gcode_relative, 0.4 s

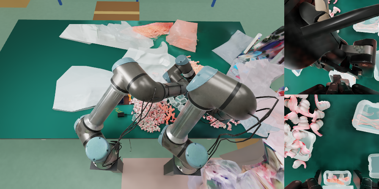R 495 -363 15, 42 -2 -91, 3 100 0, 64. L 513 -359 50, -12 -55 -82, -5 83 -55, 0. Camera -154 31 1078, 49 1 -87, 5 -100 2

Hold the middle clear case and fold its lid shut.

T1 G91 G1 X0.0 Y0.0 Z0.0 A0.0 B0.0 C0.0 S63.3
T2 G91 G1 X-3.9 Y0.4 Z-5.5 A0.0 B0.0 C0.0 S0.1
